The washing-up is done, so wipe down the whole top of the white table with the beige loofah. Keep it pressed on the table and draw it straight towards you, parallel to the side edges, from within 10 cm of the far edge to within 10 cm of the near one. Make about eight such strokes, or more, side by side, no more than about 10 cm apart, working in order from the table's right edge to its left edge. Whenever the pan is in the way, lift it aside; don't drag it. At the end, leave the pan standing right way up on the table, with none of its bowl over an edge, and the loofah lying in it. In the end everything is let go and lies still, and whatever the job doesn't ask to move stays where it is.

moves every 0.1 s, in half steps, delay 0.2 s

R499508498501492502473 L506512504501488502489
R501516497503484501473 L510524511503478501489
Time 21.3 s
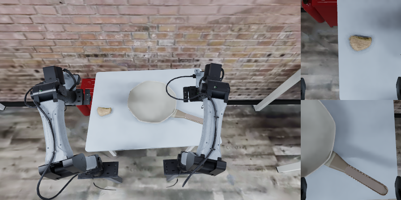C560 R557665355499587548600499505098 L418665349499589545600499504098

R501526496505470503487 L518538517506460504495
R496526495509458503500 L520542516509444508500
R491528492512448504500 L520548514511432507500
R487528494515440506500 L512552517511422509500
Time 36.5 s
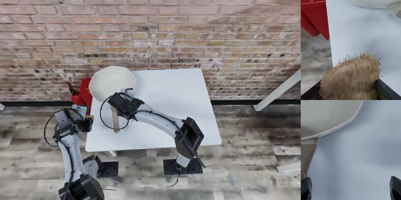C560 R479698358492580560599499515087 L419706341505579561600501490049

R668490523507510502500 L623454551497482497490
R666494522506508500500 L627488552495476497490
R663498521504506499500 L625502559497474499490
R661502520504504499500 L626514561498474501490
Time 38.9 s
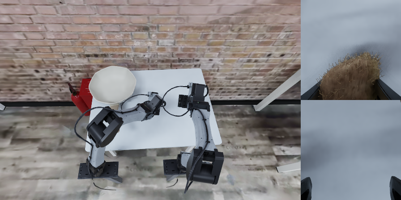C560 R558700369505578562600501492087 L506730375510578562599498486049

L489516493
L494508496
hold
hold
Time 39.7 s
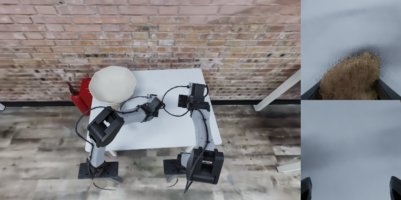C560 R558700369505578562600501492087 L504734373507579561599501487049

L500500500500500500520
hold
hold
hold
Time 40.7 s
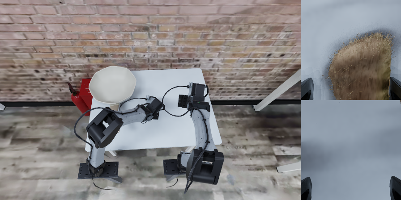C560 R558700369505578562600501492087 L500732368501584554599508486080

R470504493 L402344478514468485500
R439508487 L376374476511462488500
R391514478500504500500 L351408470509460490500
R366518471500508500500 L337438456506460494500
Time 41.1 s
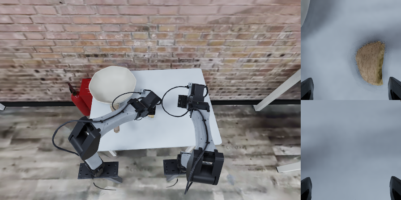C560 R556700368504578562600501493087 L491706363499582558600505495080

R358522466500516500500 L344462449505466496500
R362522466500522500500 L352472451505472496500
R371524468499526498500 L385480459503480497500
R375524473501528497500 L413484466501486497500
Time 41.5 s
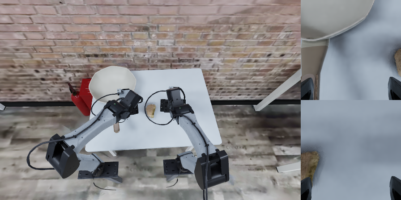C560 R529703363499578562600501500087 L466697356489581558599502516080

R398500490508528499500 L455490479
R418484502513526502500 L478496486
R457480510511522502500 L492498490
R481480513511516502500 L493496492
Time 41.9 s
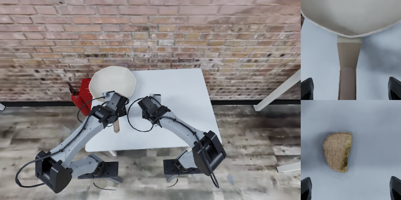C560 R508709356504581558600498496087 L453696352484579558597501525080

R494482513509510501500 L494494494
R493482511506506500500 L496494493
R491484510506504498500 L498494494
R491484510506502498500 L499496496
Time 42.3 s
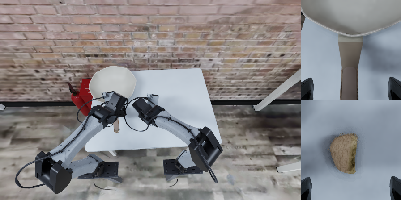C560 R506709357507580560599499489087 L452696352484580558597502525080

R492488509
R497494505
hold
hold
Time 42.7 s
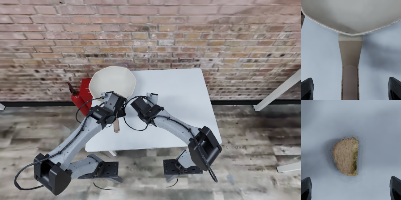C560 R505707358508578562599500488087 L452695351485580558597501524080

hold
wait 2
R496526514500502500500
R494552527500506500500
R496590546498510501500
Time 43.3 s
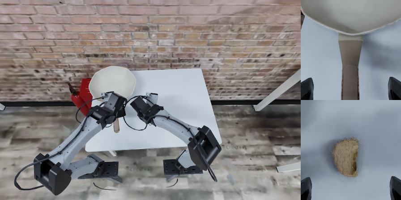C560 R504707358509578562599499488087 L452695351485580558597501524080

R505620551495512497500
R523626543491512492500
R529614530490508491500
R529590524492504494500
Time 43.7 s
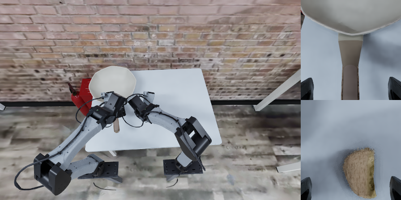C560 R500718368508576564599503484087 L452695351485580558597501524080

R529576522494500496500
R527558506492498494500
R525544492489498493500
R519530487490498495500
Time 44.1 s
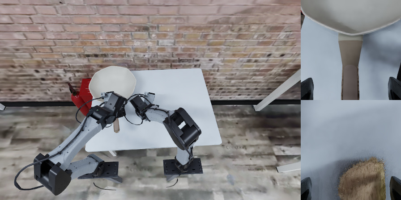C560 R501730374511576564598502480087 L452695351485580558597501524080

R519526487492498496500
R519524487492498496500
R519524487492498496500
R516520490495498497500
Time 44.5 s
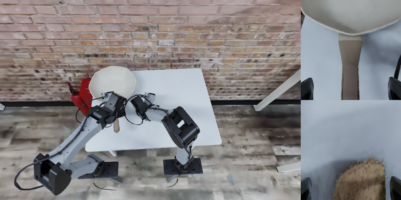C560 R502732374512576563598501480087 L452695351485580558597501524080

R508512493
R503506497
hold
hold
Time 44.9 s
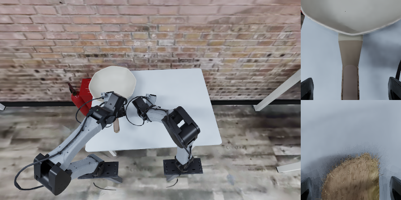C560 R504734373513578561598499481087 L452695351485580558597501524080

hold
R502500499500500500460
R500500500500500500460
R500498500500500500468
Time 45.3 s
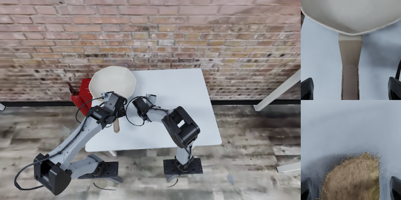C560 R504734373512578561598499481077 L452695351485580558597501524080

R500498500500500500485
R500498500500500500486
R500498500500500500486
hold
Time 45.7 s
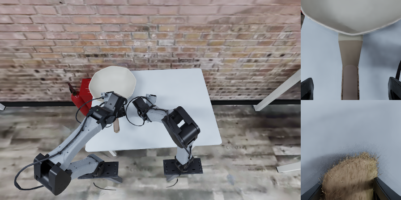C560 R504734373513578561598499481049 L452695351485580558597501524080

R504468505
R510438509
R535408541503502503490
R555386576511502507490
R581404608515502508490
R596434615515498506490
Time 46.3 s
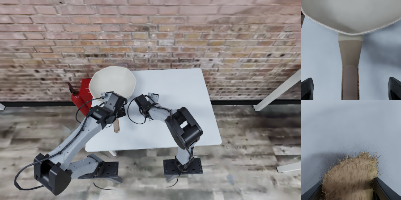C560 R510730374516580557598495479049 L452695351485580558597501524080

R605462617511494502490
R605474619508492499490
R602484620506490498490
R602488620506490498490
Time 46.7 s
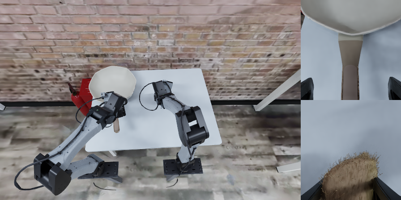C560 R530722392518577561596499472049 L452695351485580558597501524080

R602484622506490500490
R604480625508490499490
R604480627510490499490
R605482625508492499490
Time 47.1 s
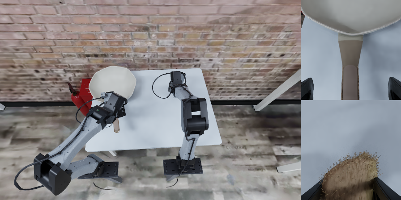C560 R551723410520576561596499470049 L452695351485580558597501524080

R606490620506492500490
R608494620508494499490
R608504620508494499490
R605512617508494499490
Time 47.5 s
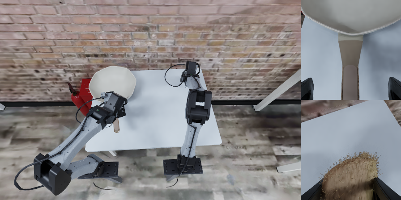C560 R572723429521574563595499469049 L452695351485580558597501524080

R586512598506494500490
R567510581507492502490
R531496553509492501490
R505486534511492501490
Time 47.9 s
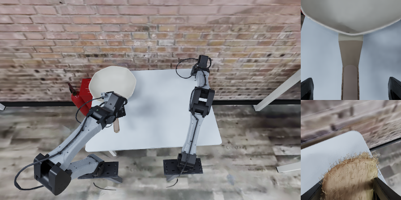C560 R592728445523574563595498468049 L452695351485580558597501524080

R489480518506494500490
R489478516506494500490
R490484514504496501490
R489492510
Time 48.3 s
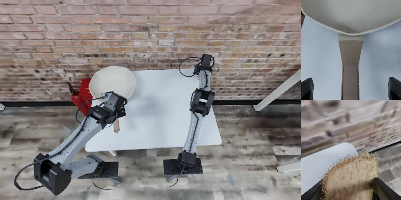C560 R596729449522573565595499469049 L452695351485580558597501524080

R492492509
R492498507
R493500504
R494502502
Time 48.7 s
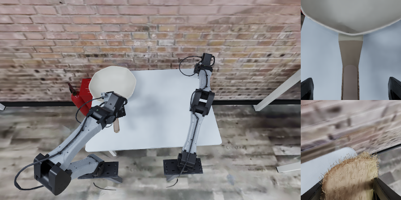C560 R596727450521572566595500470049 L452695351485580558597501524080

R494502500
R494498502
R494498502
R496498501
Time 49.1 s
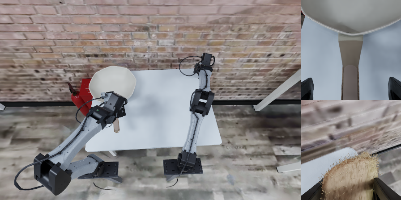C560 R596727450521572566595500470049 L452695351485580558597501524080

hold
hold
hold
hold
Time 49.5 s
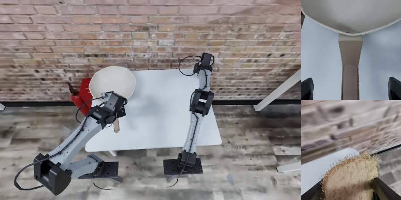C560 R595727451521572566596500470049 L452695351485580558597501524080

R502520499
R502540499
R501560496
R498582488494500502490
R498580488494500502490
R498574488492500503490
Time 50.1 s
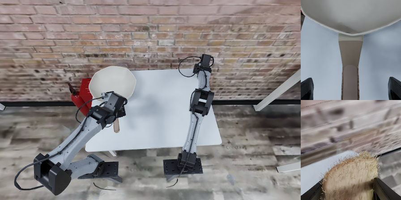C560 R595730452521570569596500470049 L452695351485580558597501524080

R499562460492500503490
R499558435492500503490
R500560392487500504490
R503562364481500506490
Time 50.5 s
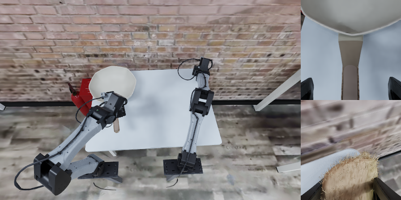C560 R595734452522566572596500471049 L452695351485580558597501524080

R506562337479502507490
R515560320479502507490
R518558304479504507490
R520558297479504505490
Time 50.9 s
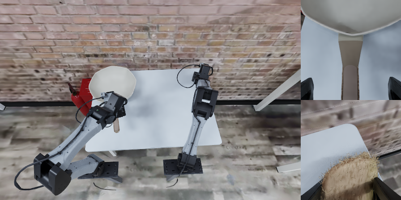C560 R593733437520564574596500473049 L452695351485580558597501524080

R517556294479504505490
R514554293480504504490
R510552292481502506490
R507550291483502506490
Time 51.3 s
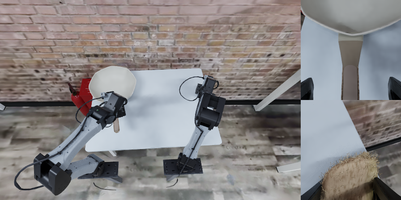C560 R596733411521565573596501472049 L452695351485580558597501524080

R504550292483502506490
R500550293483500506490
R495548297483500506490
R491546298485498505490
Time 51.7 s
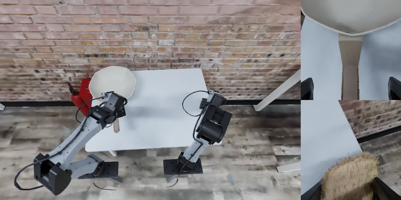C560 R599734383522566572596500471049 L452695351485580558597501524080

R485546300485498505490
R481542306487496506490
R475542327487494506490
R470540350489494506490
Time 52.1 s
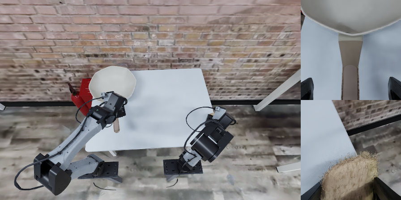C560 R603734354524566571595500469049 L452695351485580558597501524080

R465498402491492503490
R462456443491494503490
R467432515493494498490
R490414575501496489490
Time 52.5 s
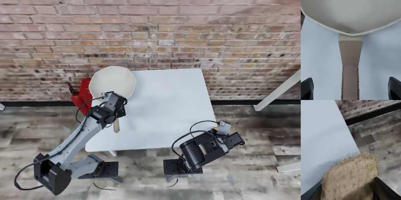C560 R600734333519571568595504469049 L452695351485580558597501524080

R485434623501498491490
R467468640498504501490
R461492648495510504490
R463500647491514505490
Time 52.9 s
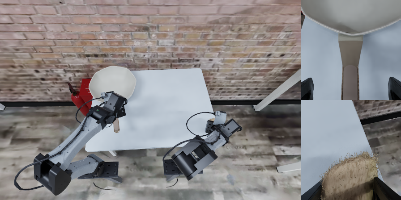C560 R594723348514571569598499481049 L452695351485580558597501524080

R468494650492516503490
R474490654496516501490
R473488657497514499490
R471488658497512499490
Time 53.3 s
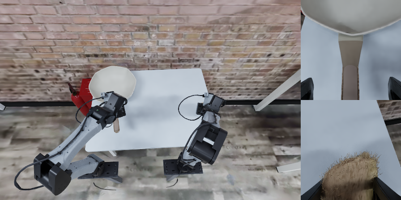C560 R584724375509576564599501486049 L452695351485580558597501524080

R468490656498510501490
R471492658498508501490
R476496660500508500490
R479498663500506500490
